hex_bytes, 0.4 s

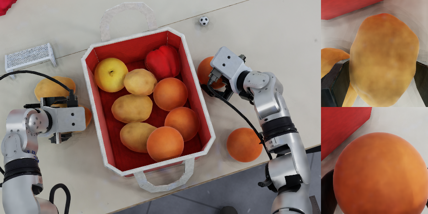R 123 903 377, -60 65 47, 55 -8 83, 74. L -211 898 264, 31 89 34, 6 34 -94, 65. Camera 927, 0 95 31, 100 0 0

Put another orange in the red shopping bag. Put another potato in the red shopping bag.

88681D76B8228177EB9B88397B972682683C7D4B5B
